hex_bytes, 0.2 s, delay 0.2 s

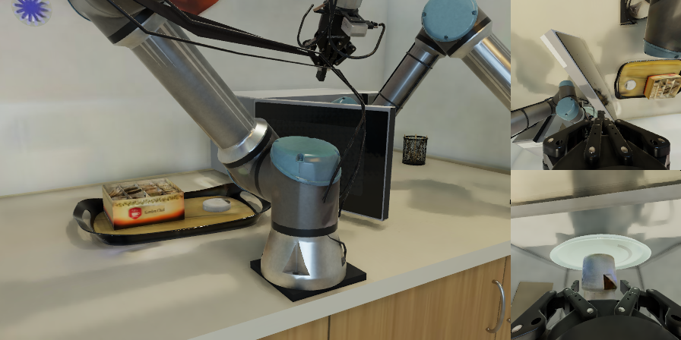R 118 241 1446, -40 39 83, -90 0 -44, 87. L 155 26 1079, -17 87 47, -94 0 -34, 0. Camera 372, 0 23 97, 100 0 0

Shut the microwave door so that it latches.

8008007EB800800800000800800800800800800FFF
